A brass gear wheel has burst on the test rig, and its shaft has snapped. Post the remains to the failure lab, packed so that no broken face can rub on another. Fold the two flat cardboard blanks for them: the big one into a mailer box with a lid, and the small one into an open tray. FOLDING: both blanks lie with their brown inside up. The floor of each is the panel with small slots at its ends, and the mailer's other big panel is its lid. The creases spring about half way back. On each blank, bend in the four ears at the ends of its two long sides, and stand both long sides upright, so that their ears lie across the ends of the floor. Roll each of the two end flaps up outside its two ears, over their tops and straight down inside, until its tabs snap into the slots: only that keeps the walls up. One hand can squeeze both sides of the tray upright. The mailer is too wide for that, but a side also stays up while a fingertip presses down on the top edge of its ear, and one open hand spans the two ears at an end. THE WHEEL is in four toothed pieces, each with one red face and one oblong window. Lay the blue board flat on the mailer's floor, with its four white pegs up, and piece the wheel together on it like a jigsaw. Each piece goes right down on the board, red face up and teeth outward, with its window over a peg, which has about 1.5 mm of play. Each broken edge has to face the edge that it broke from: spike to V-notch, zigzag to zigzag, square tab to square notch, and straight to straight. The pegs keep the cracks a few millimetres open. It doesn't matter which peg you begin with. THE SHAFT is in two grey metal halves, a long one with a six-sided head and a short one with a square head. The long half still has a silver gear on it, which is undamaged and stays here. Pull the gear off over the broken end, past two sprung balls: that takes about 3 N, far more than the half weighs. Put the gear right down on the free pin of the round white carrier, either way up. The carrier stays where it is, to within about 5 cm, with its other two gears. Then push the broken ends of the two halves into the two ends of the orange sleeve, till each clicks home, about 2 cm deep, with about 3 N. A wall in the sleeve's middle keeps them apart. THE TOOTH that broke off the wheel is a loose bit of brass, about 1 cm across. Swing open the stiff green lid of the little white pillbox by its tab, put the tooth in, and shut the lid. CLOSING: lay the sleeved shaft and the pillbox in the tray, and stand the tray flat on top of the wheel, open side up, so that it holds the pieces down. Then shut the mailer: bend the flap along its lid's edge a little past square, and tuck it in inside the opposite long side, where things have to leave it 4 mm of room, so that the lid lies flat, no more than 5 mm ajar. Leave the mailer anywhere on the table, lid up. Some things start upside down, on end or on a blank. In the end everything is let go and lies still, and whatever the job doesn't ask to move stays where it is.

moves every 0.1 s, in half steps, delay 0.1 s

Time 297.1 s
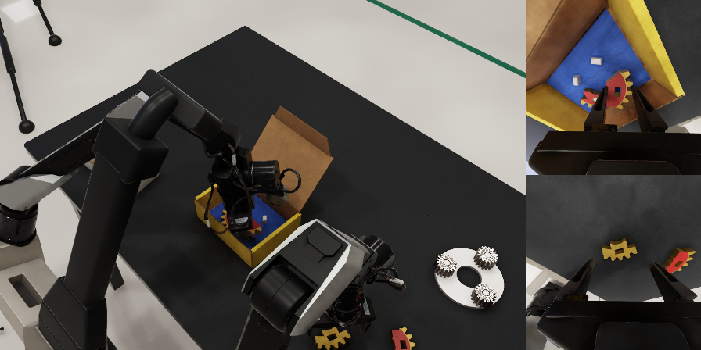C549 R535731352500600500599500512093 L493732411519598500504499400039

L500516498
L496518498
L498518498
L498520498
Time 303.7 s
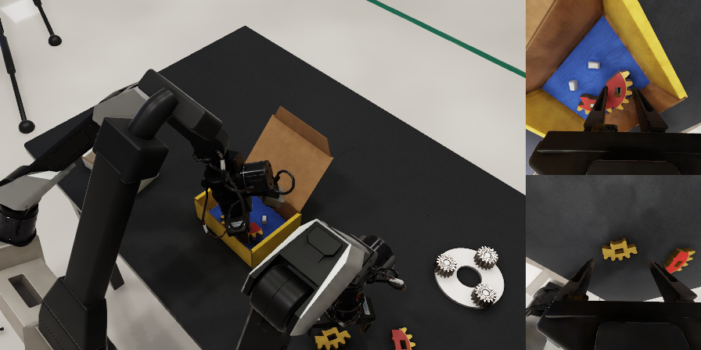C549 R535731352500600500599500512093 L493734411528596499502498400039

L496522502
L496522502
L496522502
L496520502
L496520502
L496520502
L498520502
L498520502
L496520502
L496520502
L498502502
L498484500
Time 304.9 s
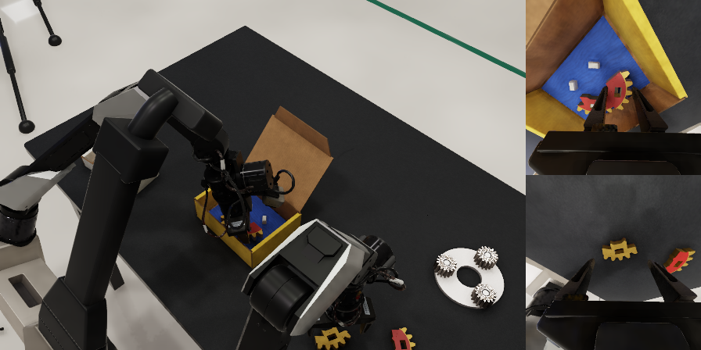C549 R535731352500600500599500512093 L493734411528596498502498400039

L498474498
L500464498
L504470496
L504482500
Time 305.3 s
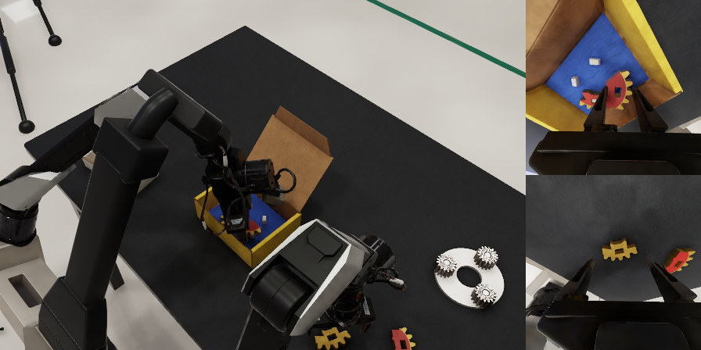C549 R535731352500600500599500512093 L492732411524597499502498400039

L502496502
L502502502
L500508504
L498508504
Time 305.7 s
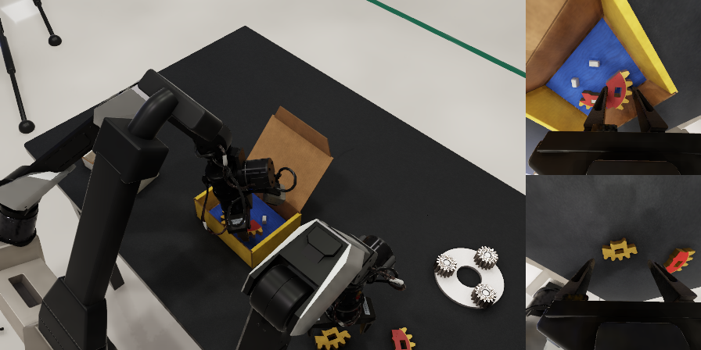C549 R535731352500600500599500512093 L493732410526597499502498400039

L500502504
hold
L500496500
hold
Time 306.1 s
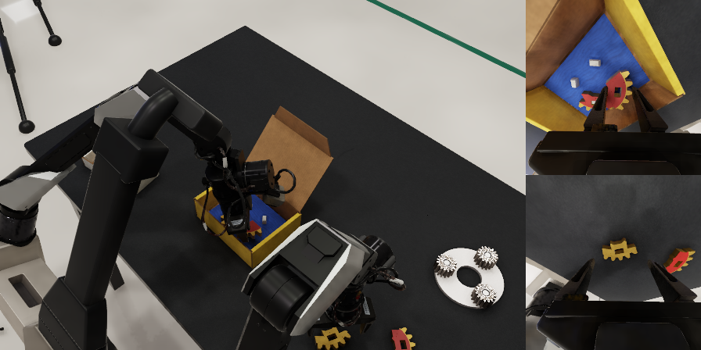C549 R535731352500600500599500512093 L493733411526597499503498400039

L500496500
L500496502
L500496502
L500496500
hold
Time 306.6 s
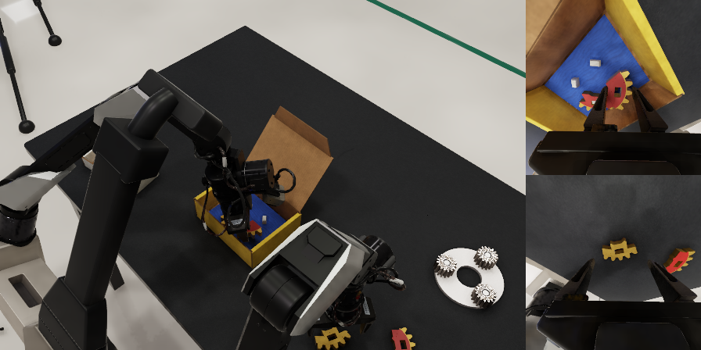C549 R535731352500600500599500512093 L493733411526597499503498400039

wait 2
L500502502
L500504504
L500508504
L500512502
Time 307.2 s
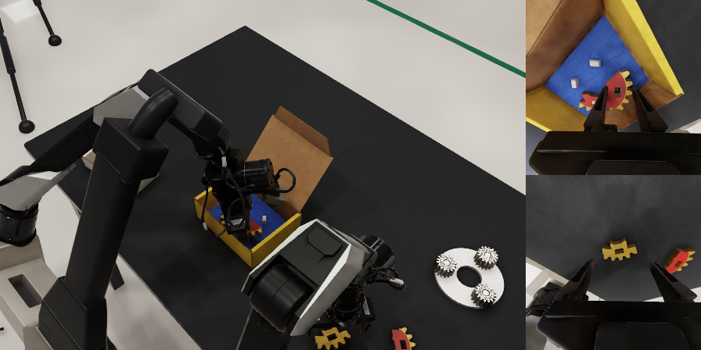C549 R535731352500600500599500512093 L493733411526596499503498400039

L500514502
L498516500
L498520500
L498522500
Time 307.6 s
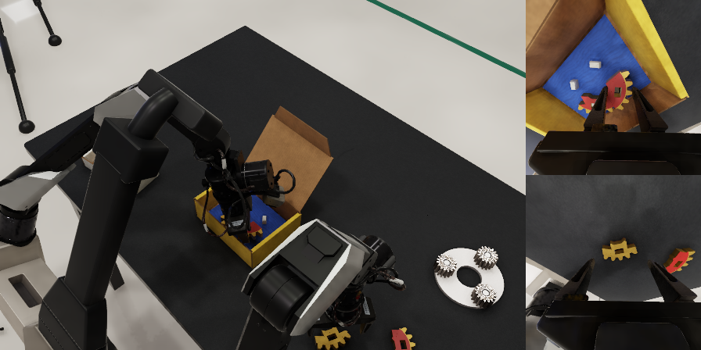C549 R535731352500600500599500512093 L493734411527596499503498400039

L498520500
L498514498
L498508500
L498506500
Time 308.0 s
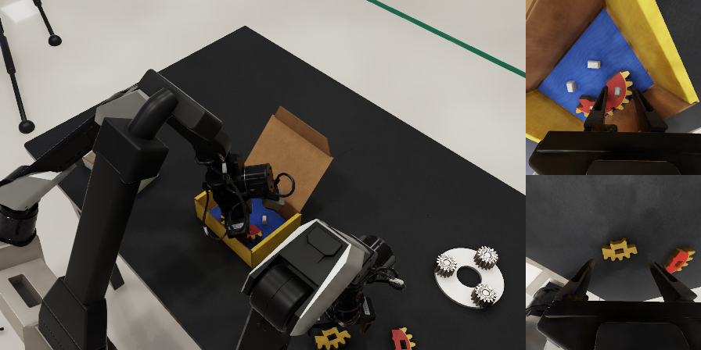C549 R535731352500600500599500512093 L493737411526596499503498400039

L498506500
L500504500
hold
L498504500
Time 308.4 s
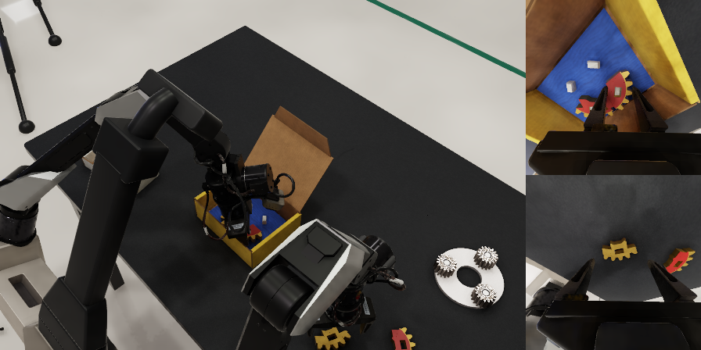C549 R535731352500600500599500512093 L493737411526596499503498400039

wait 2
R498518502 L500502500500502500514
R498534506 L500502500500502500508
R494546502 L500474500500500500505
R494546498 L498452500
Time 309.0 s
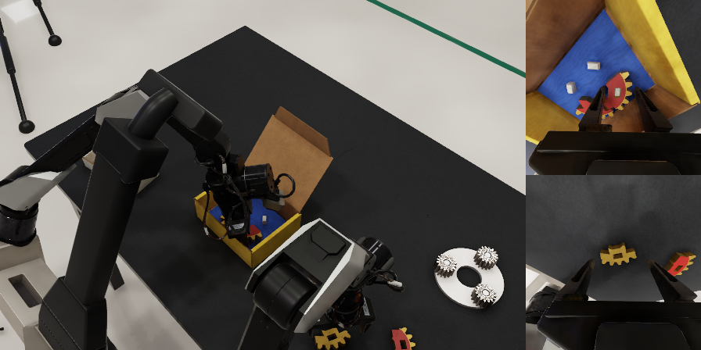C549 R535735353501600501599499512093 L493737411526597499502498400047

R496532496 L504456500
R496514496 L504458504
R498504498 L500464506
L502464504
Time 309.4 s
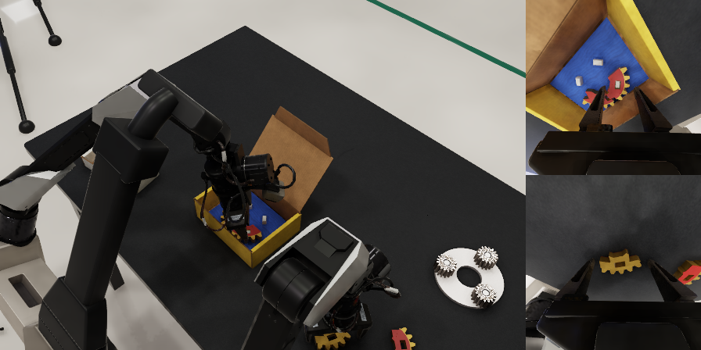C549 R535740353500600500599500512093 L492729412526597498502498400047

L504466504
L502474504
L500480502
L500482502
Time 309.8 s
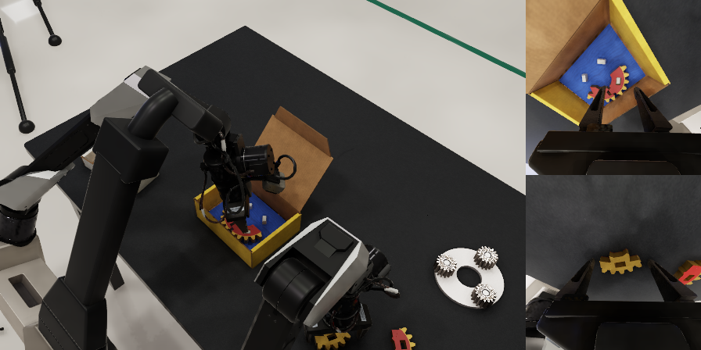C549 R534740353500600500599500512093 L493724412526597498502498400047

L502482502
L502482502
L502484502
L502490500
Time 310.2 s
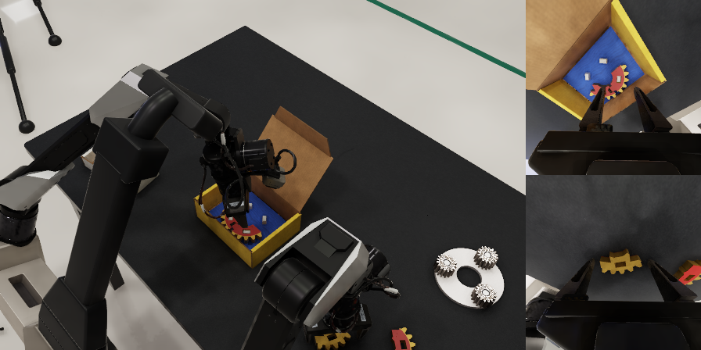C549 R534740353500600500599500512093 L493721413526597498502498400047

hold
hold
hold
hold
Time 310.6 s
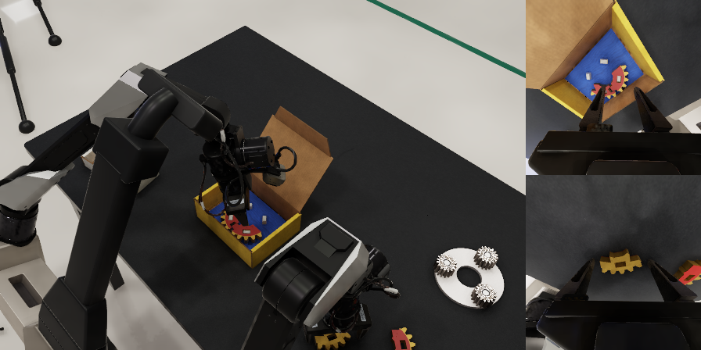C549 R534740353500600500599500512093 L493720413527596498502498400047

R500500500500500500460
R500500500500500500460
R500500500500500500464
R500500500500500500474
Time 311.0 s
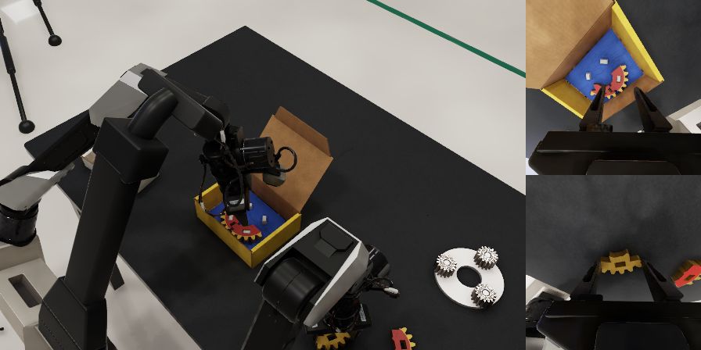C549 R534740353500600500599500512069 L493720413527596499502498400047

R500500500500500500474
R500500500500500500474
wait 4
L498494502487496493518
L496486504475490486518
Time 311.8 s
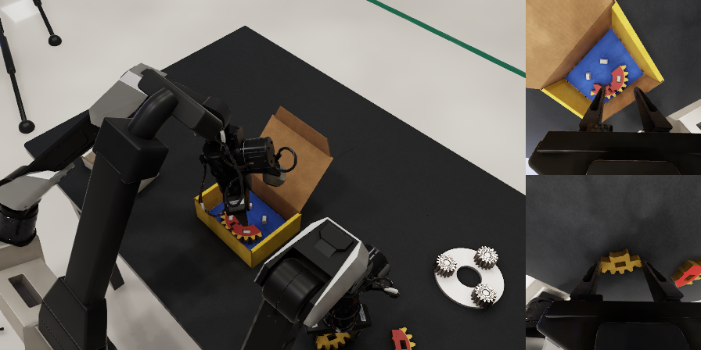C549 R534740353500600500599500512069 L493720413527596499502498400047

L491476515471486484510
L491468519469486482500
R493472511514502503490 L491468515469488482500
R486444521529504508490 L489470515469488484500
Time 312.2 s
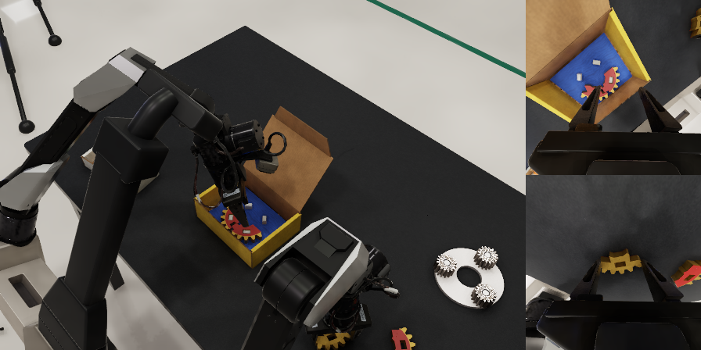C549 R534740353499600501599501512069 L492717412538590479508474404064

R493450515522502502490 L491480513481494489500
R490456527524502498490 L493482513483494491500
R471456544530502504490 L494480506475492490500
R475462538526502504490 L493488511481494493500
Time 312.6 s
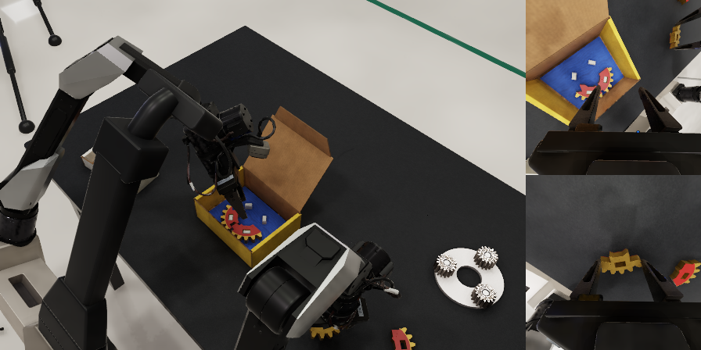C549 R530732357495598516599504509069 L491713413546582466510458410064

R477460538526502502490 L493484513481494491500
R469456546532504504490 L494480506473492490500
R475462538526500504490 L493486509479494494500
R477460536526500502490 L493484511479496494500
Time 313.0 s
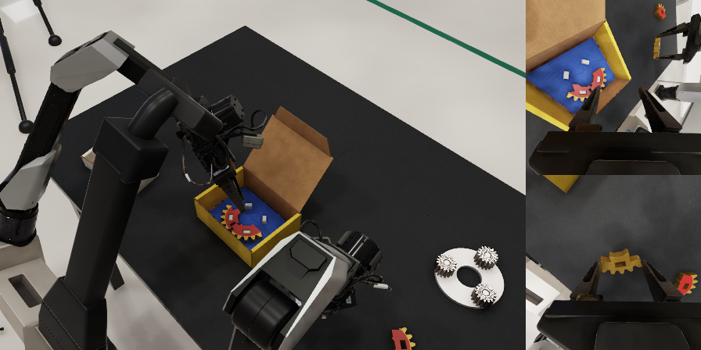C549 R525726365492594534600506508069 L491710413551573456511443419064

R469456546531502506490 L493482509473494492500
R473462536526500504490 L495488510481494493500
R475460536526500504490 L493486509479496494500
R467454547531502506490 L492480507471496492500
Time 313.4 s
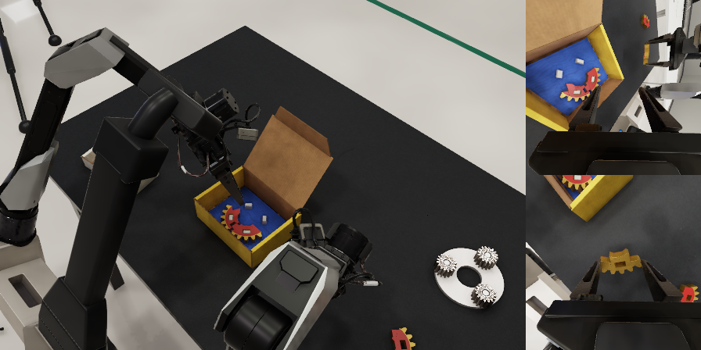C549 R519720372489587548599509507069 L490708414556563446510430429064

R475462538526500504490 L493488511482496495500
R475460536526500504490 L493488509480496496500
R469454542533502508490 L492482505471498494500
R475460536526500504490 L493490509482498497500
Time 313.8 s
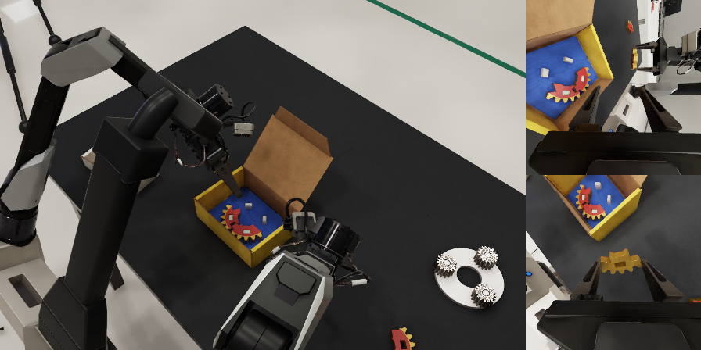C549 R514714380486577562599513507069 L489704414559550437509418444064

R474460534526500504490 L495488508480498498500
R467454545533502506490 L494480506469498494500
R477460536526500504490 L495490508480498496500
R474462534524500504490 L493492509482500497500
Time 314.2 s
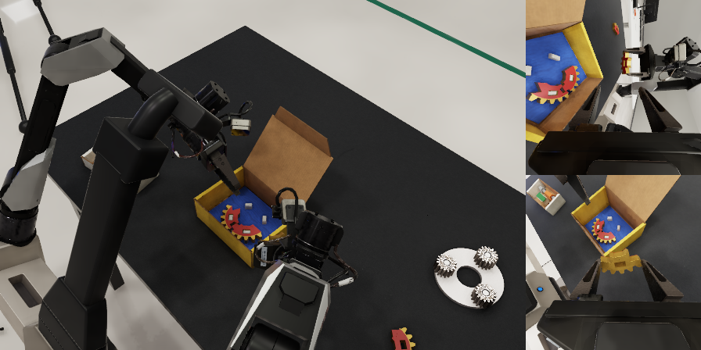C549 R508708387484565574599515508069 L489701415561537430507410458064

R469454544531502508490 L492484507472500496500
R474462534527500506490 L495492508480498498500
R474466534525500506490 L492494507480500498500
R467458545529502508490 L492486505472504496500
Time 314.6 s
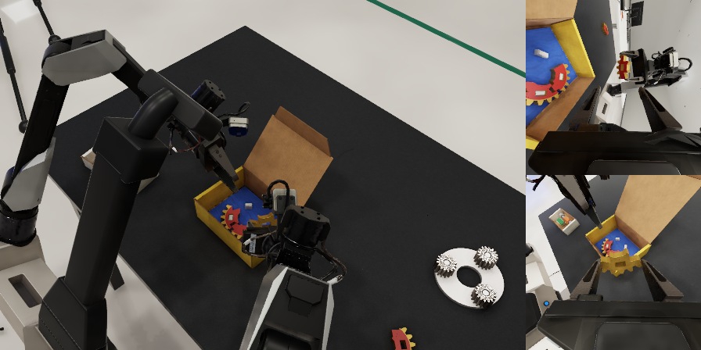C549 R503701395483550585598518509069 L488698416562523425505403474064

R473464536525498506490 L492496505482502497500
R474472532523498506490 L494498504482502499500
R475470536525500508490 L492492505476504498500
R473468536525500506490 L494494506480502498500
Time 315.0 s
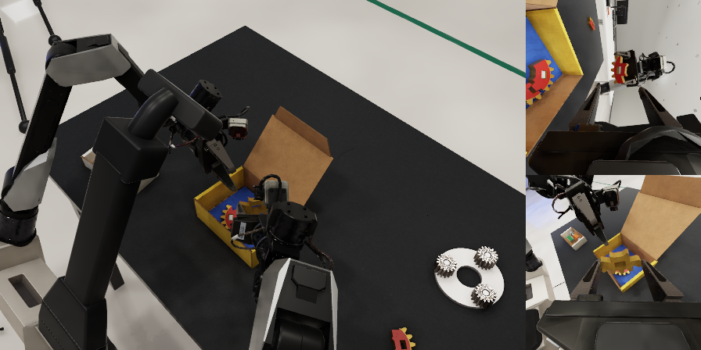C549 R497695402481535592597521512069 L487694416560508421502400491064

R484484521512500503490 L494504504490500501500
R485490519510500503490 L494502502492502499500
R488490523514500503490 L496496502488502499500
R486492523514500503490 L496500502490502499500
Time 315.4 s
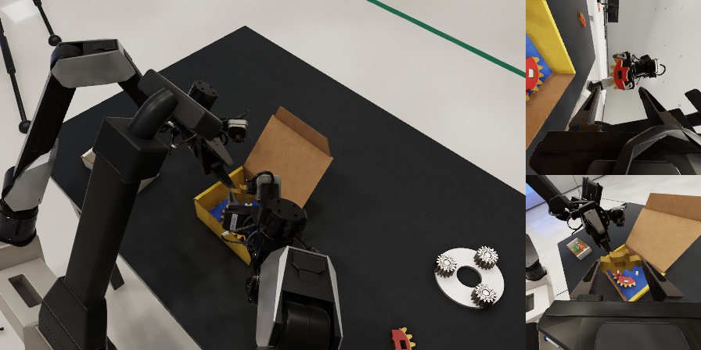C549 R494692406481525595596523513069 L486693417560500420501400501064

R485496517510498503490 L494502502492502501500
R487496515510498503490 L496502502492502501500
R491492515510500503490 L496500502494502498500
R489492515510500503490 L496502502494502500500
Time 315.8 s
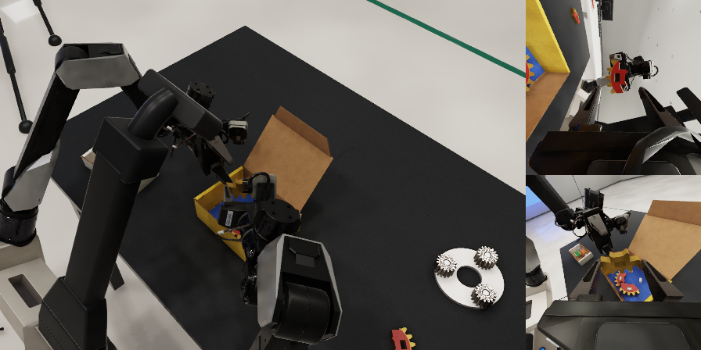C549 R492692410480519596596524515069 L486692417558494419500400507064

R489492515510500501490 L496502504494500500500
R493492513508500501490 L496502502
R496494506 L496504502
R500492502 L496502502
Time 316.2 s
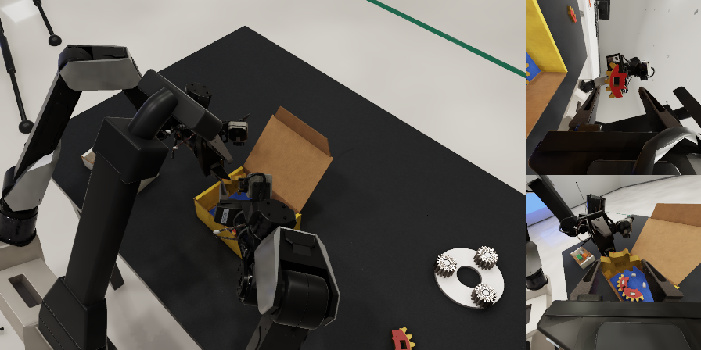C549 R490693412480515597596525516069 L486692417558492419500401510064

R502488502
R502488502
R502488502
R502488502
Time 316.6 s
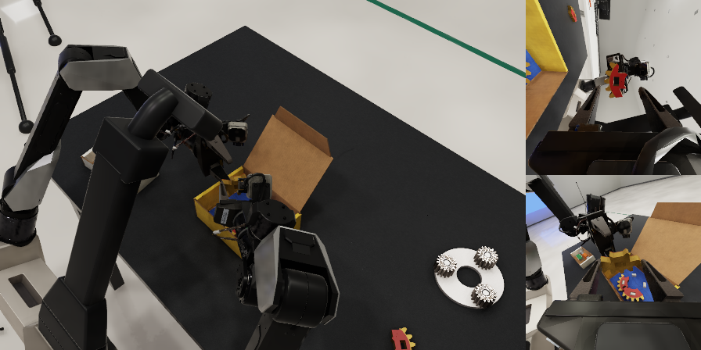C549 R490693412480515597596525516069 L485692417558492419501401510064

R502492502
R502494502
hold
hold
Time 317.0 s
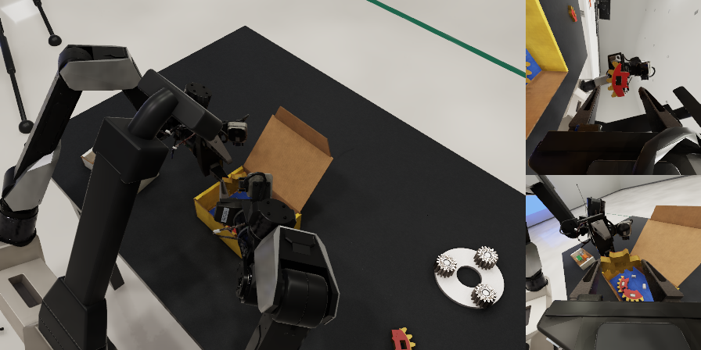C549 R490692412480514597596525516069 L485692417558492419501401510064

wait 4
L509502489496500498500
L517504483492500499500
L516510479494500498500
L511512485
L509506487
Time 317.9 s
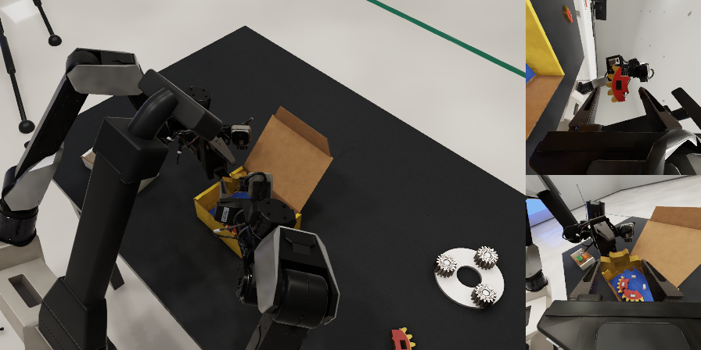C549 R490691412480513597596524516069 L488692415558488420499401514064

L509500487
L511498485
L511498485
L511498485
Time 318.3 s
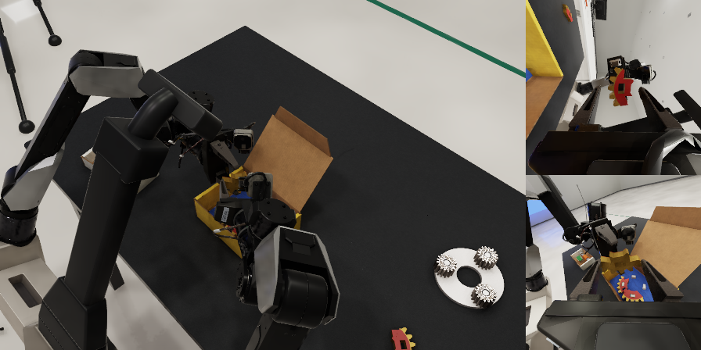C549 R490691412480513597596524516069 L489693413559488420500401514064

L509498489
L506498494
L504500498
hold
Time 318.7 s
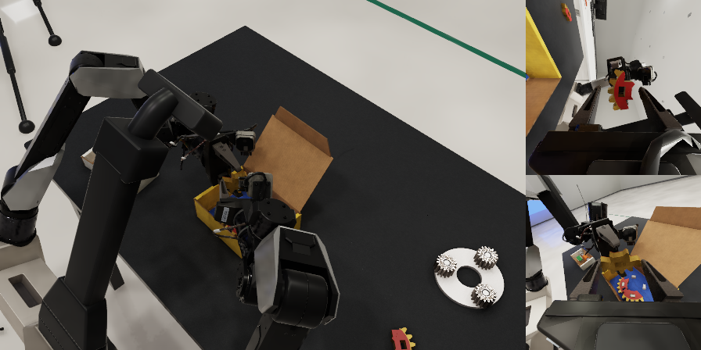C549 R490691412480513597596524516069 L490692412558488420500401514064

hold
hold
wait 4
L500500500500500498460
L500500500500500500460
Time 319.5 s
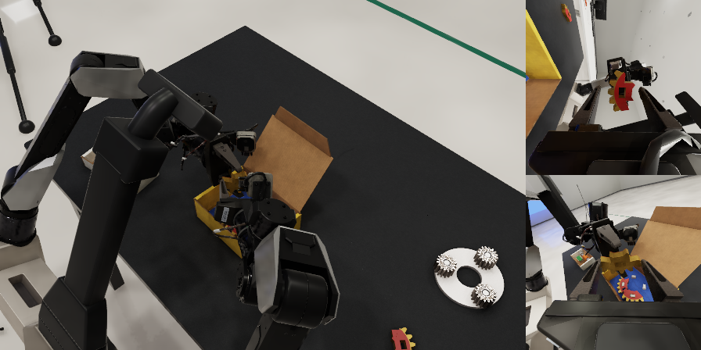C549 R490691412480513597596524516069 L490692412558488420499401514064

L500500498498500500464
L498500498498500500474
L498500500500500502474
L498502500500500502474
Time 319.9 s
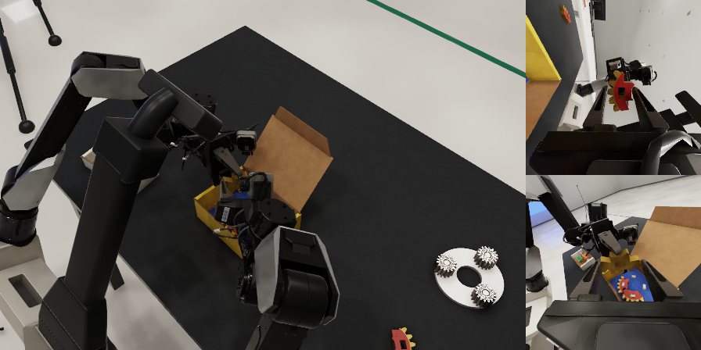C549 R490691412480513597595525516069 L490692412559488420498401514041

hold
hold
hold
hold
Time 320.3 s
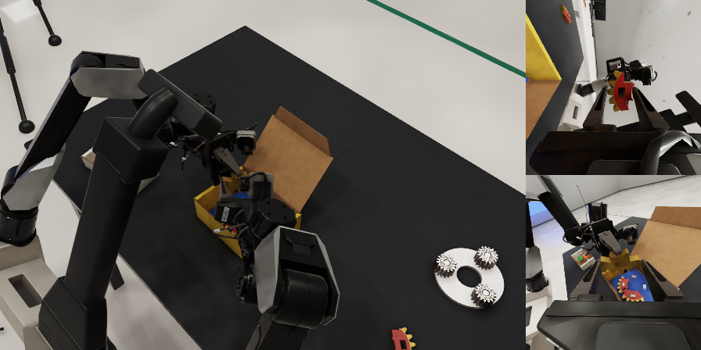C549 R490691412480513597595525516069 L490692412559488420498401514041

R500500498500500500516
R500500498500500500516
R500502498498500500512 L500500500500500498476
R498508498 L502494502502500496476
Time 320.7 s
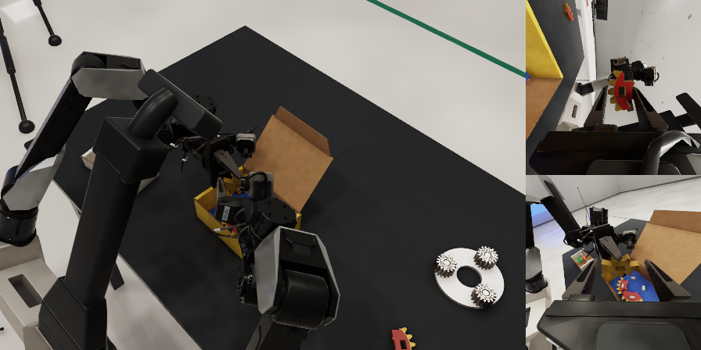C549 R490690412481512597596524516083 L490694411559489420501401515039

R498506500 L502492502502500496476
R498504500 L502492502
L500492502
R503502484 L500494500
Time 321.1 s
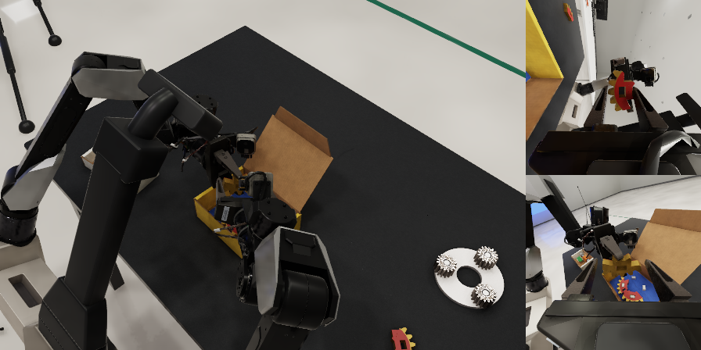C549 R490690412480513597596524516083 L490694411559489420501401515039

R506500471 L500496500
R508496467
R508492473
R506494479
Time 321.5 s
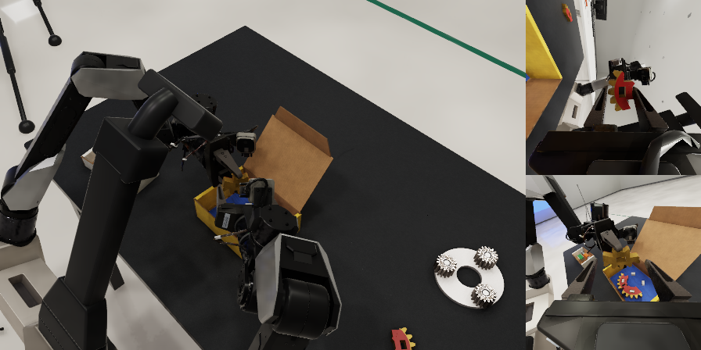C549 R491691408480514597596524516083 L490693412559488420500401514039

R507494481
R505498482
R505498484
R505498484
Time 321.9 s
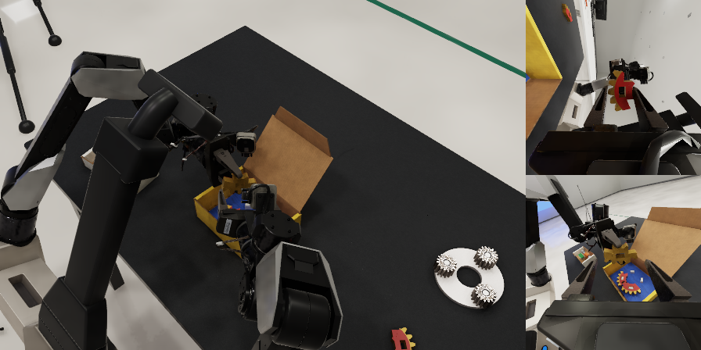C549 R492690404480513597596524516083 L490693412559488420500401514039

R505496488
R504496494
hold
hold
